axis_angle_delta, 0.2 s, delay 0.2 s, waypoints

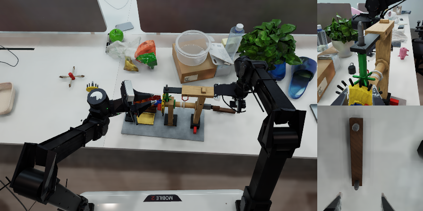R 415 -314 76, 5 -2 -100, 98 -18 5, 39. L 354 30 234, 24 -97 -1, -97 -24 1, 24. Camera -20 -14 863, 48 3 -88, -2 -100 -4

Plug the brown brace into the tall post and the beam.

right position: -0.6 0.5 -1.1; rotation: 0.33 0.93 -0.18 2.8; gripper: 4.0
left position: 0.0 0.0 0.0; rotation: 0.42 0.06 0.90 0.5; gripper: 2.6
